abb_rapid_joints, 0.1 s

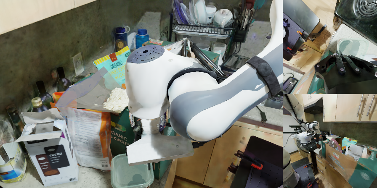R joints 27 -4 6 -136 -2 129 81, 402 254 220, -3 -5 -100, 73 68 -6, 6. Camera 216 569 720, 47 -67 -57, -82 -57 0
MoveAbsJ [27.1,-4.0,5.9,-135.6,-2.4,128.7,80.6], vmax, fine, tool0;
g_MoveTo 6.4;

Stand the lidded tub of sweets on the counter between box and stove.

MoveAbsJ [26.7,-1.9,5.7,-137.8,-4.9,134.4,83.1], vmax, fine, tool0;
g_MoveTo 0.0;
